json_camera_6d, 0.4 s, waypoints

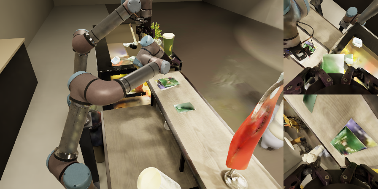R 220 -164 1306, 63 48 61, -74 14 66, 88. L 24 -367 1341, -1 82 58, -78 -37 50, 81. Camera 1019, 1 -82 -58
{"right": {"position": [0.220, -0.164, 1.306], "rotation": [-0.229, 0.867, -0.442, -0.739, 0.140, 0.659], "gripper": 0.088}, "left": {"position": [0.024, -0.367, 1.341], "rotation": [-0.623, 0.447, -0.642, -0.782, -0.366, 0.505], "gripper": 0.081}}

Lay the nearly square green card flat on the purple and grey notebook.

{"right": {"position": [0.260, -0.139, 1.343], "rotation": [-0.754, 0.642, -0.140, -0.502, -0.426, 0.752], "gripper": 0.087}, "left": {"position": [0.024, -0.367, 1.341], "rotation": [-0.623, 0.447, -0.642, -0.782, -0.366, 0.505], "gripper": 0.041}}
